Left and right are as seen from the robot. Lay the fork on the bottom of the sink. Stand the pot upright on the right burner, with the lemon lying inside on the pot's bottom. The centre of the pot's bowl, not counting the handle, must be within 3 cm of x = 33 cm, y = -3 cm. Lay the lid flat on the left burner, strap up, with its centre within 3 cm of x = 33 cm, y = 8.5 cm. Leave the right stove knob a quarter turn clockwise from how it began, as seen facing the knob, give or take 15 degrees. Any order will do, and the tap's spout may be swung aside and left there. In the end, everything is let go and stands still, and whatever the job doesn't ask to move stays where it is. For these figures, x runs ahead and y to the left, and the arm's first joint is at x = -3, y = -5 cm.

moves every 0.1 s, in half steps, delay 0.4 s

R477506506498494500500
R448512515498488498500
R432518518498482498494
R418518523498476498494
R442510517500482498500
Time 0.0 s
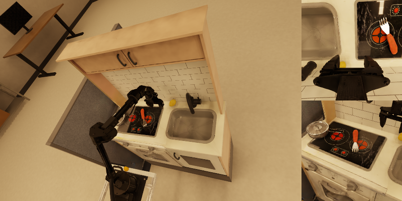C546 R430672379501600505406499535056

R448508515500482498500
R444510516498480498500
R442512516498476498494
R442512516498474500494
R451510513498476500500
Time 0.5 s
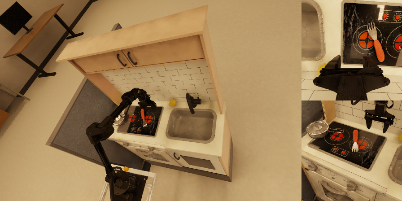C546 R417677382500600503403500525051

R455510512498476500500
R459514511498474500500
R464516509498474500500
R468514508498474500500
R470512507498476500500
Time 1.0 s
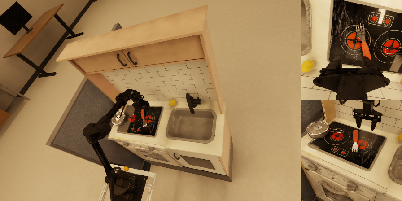C546 R407678385500600502401500511045

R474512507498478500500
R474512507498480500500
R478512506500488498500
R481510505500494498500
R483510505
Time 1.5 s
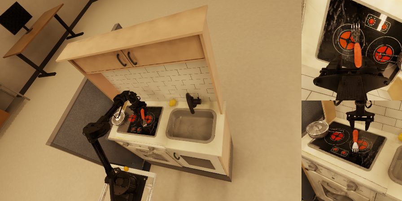C546 R401681386500600500400500494045

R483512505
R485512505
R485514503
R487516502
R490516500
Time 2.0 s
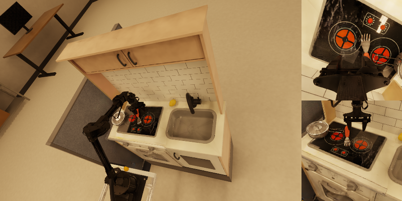C546 R398683387500600500401500488045

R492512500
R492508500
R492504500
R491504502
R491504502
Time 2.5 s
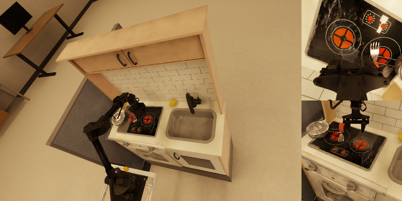C546 R397686388500600500401500487045

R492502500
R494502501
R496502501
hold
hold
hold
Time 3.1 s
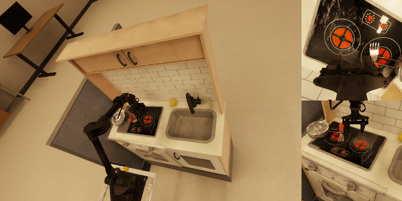C546 R397686388500600500401500486045

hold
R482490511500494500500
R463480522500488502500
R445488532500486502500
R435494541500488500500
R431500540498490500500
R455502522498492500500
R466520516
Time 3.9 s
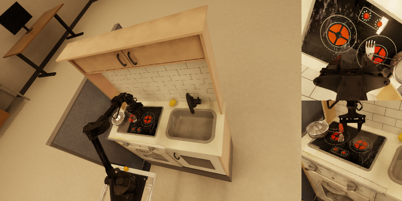C546 R393685390500600500402500481045

R468536518
R479544514
R489542504
R496528501
R500516500
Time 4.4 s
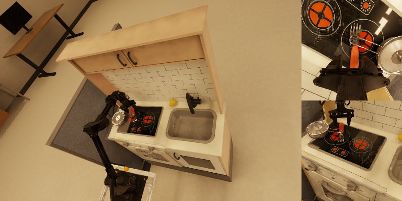C546 R381687397500600500403500476045

R502508500500500500472
R502502502502500500472
R502502502500500502483
R502502500500500500494
R502502500500500500494
